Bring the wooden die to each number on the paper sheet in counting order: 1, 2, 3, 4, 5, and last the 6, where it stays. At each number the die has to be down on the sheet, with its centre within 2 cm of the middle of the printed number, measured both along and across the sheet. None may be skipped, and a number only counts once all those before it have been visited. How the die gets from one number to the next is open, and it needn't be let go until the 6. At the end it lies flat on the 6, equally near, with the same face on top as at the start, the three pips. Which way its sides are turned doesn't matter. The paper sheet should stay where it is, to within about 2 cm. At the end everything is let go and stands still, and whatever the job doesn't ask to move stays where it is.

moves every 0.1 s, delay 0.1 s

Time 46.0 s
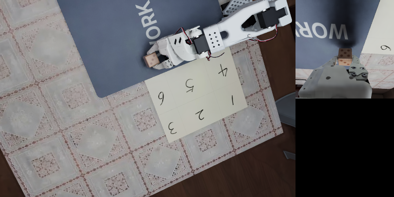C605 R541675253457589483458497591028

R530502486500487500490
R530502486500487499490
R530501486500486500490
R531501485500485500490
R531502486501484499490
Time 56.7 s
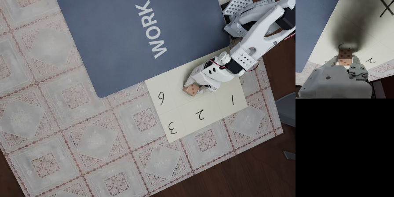C605 R568681234470587461418497556028

R503505503
R503492503
R503479503
R490482496501503499490
R475487488499506501490
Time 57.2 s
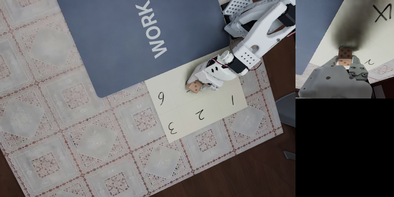C605 R569677235472589464418497557028

R470497487500507500490
R470501487500507500490
R473502488500506500490
R485501493500503500490
R488503495500502500490
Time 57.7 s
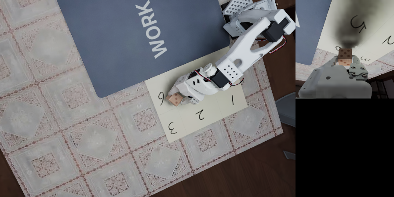C605 R555675228466588466425496566028

R487506495501503500490
R488506495
R493504497
R497507500
R500509500
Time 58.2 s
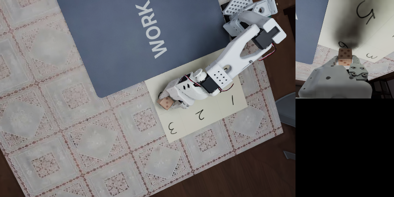C605 R549677226465588467427496568028

R500509500
R501510501
R501509501
R502509502
R503509502
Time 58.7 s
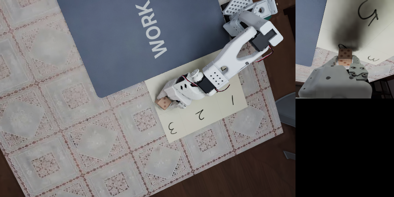C605 R549679226464587467427496568028

R503507502
R502504502
R501504501
R502503501
R502503501
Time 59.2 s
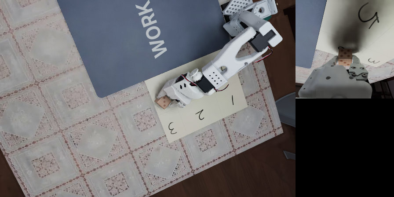C605 R549681226465587467427496568028

R501502501
R501502501
hold
hold
R501501500500501499521
R501501500500501499521
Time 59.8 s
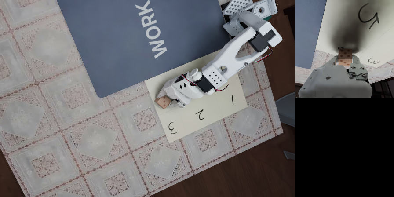C605 R549681226464587467427496568029

R501501500500500499517
R501501500500500499505
hold
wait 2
R498494502500501500510
R496488504500502500510
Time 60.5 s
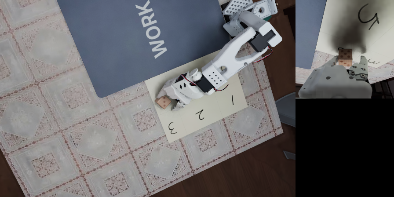C605 R549681226465588468427496568049

R498476506499502501507
R501465506
R507465510
R511469515
R507482510
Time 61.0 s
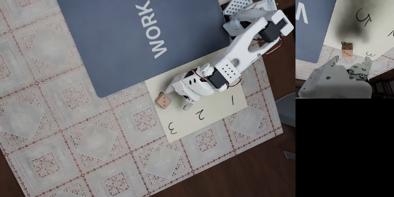C605 R552670231466589469428497570057

R501494503
hold
R499498501
R499498501
R499498501
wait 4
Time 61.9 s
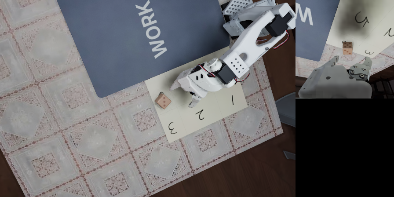C605 R553667233465588469429497570057

hold
hold
hold
hold
hold
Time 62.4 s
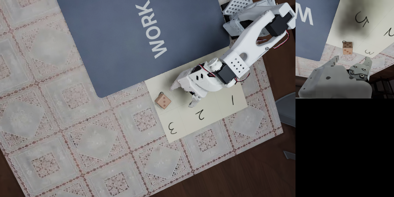C605 R553667233465588469429497570057

hold
hold
hold
hold
hold
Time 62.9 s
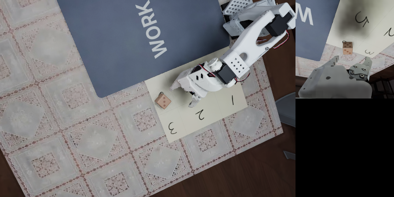C605 R553667233465588469429497570057

done
